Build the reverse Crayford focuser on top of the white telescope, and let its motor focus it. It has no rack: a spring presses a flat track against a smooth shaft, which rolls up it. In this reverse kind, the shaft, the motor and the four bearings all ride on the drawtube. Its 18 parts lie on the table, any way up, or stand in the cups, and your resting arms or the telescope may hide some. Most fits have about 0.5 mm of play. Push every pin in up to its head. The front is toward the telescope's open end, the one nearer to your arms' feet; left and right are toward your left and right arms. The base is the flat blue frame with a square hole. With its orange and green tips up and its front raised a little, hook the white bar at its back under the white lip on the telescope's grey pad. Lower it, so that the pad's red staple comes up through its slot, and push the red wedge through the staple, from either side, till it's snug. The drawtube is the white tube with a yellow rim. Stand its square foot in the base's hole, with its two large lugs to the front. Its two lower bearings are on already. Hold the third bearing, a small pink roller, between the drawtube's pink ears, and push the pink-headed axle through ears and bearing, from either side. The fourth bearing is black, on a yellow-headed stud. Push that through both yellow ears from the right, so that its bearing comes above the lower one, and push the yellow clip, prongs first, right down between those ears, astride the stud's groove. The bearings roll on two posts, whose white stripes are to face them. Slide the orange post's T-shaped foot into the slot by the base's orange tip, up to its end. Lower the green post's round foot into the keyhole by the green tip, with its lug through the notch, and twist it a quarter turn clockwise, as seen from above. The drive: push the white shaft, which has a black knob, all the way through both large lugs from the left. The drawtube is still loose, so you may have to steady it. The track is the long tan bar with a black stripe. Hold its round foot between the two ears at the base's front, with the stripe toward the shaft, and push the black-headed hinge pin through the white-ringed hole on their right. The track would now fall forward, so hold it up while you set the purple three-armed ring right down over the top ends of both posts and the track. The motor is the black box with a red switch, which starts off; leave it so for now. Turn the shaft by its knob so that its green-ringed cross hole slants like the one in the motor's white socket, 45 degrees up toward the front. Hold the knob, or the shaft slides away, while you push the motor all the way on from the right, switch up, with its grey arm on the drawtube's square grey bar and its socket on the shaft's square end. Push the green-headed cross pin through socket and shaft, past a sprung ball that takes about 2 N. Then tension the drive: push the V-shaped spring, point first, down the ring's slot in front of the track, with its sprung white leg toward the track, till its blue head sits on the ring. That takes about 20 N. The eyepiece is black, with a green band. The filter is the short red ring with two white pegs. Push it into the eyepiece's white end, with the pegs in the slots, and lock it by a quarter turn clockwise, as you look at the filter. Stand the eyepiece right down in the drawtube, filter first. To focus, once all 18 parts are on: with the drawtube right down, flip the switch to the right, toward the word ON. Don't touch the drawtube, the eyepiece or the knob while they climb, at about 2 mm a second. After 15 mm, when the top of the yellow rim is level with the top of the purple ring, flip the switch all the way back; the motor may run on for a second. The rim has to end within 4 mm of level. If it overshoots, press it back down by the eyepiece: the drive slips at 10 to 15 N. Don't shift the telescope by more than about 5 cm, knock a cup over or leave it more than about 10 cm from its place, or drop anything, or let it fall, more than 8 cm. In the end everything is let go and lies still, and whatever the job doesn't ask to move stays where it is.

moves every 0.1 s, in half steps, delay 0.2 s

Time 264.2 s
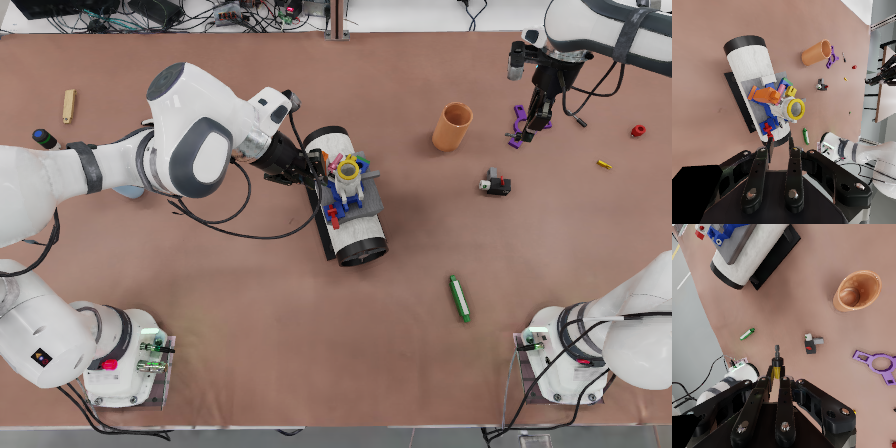C569 R602690375495592461531539587012e636590292 L492685345554584500584446500025e375588272

R423470491493512499490 L499490503
R411470491491512500490 L501490502
R430476497493510499490 L502492499
R427480499493510499490 L502496499
